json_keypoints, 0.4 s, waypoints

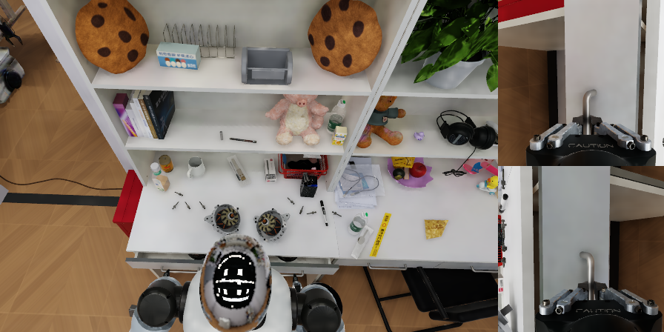R 236 -234 -79, 87 1 -50, -50 -2 -87, 10. L 223 363 -79, 86 0 -51, 51 0 86, 10. Camera -143 -26 1368, 57 2 -82, 5 -100 1
{"right": {"points": [132.3, -234.7, -18.4, 243.6, -233.7, -65.6, 228.6, -234.2, -91.6]}, "left": {"points": [119.2, 363.3, -18.7, 230.4, 363.3, -66.3, 215.2, 363.2, -92.3]}}

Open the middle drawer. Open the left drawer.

{"right": {"points": [73.2, -236.0, -17.4, 182.1, -235.1, -68.9, 172.0, -235.5, -86.2]}, "left": {"points": [60.1, 361.6, -17.9, 168.8, 361.8, -69.7, 158.8, 361.7, -87.0]}}
